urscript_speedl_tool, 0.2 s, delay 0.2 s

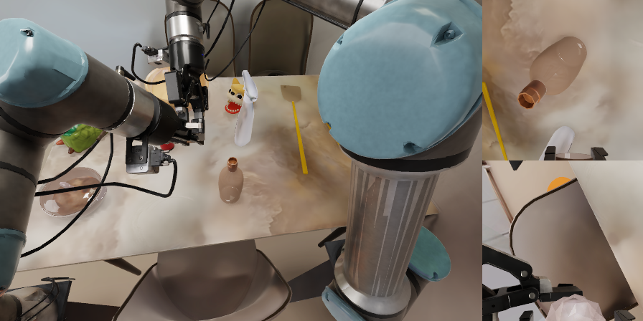R -80 361 349, 11 63 -77, 34 70 62, 66. L -78 378 321, 35 83 44, -93 34 11, 30. Camera 661, 6 81 58, 100 -8 0

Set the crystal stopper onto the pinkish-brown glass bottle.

speedl(in_tool([0.002, 0.004, -0.005, -0.02, 0.01, 0.00]), a=5) # right
rq_move(234) # right
speedl(in_tool([0.001, 0.000, 0.001, 0.00, 0.01, 0.00]), a=5) # left
rq_move(255) # left
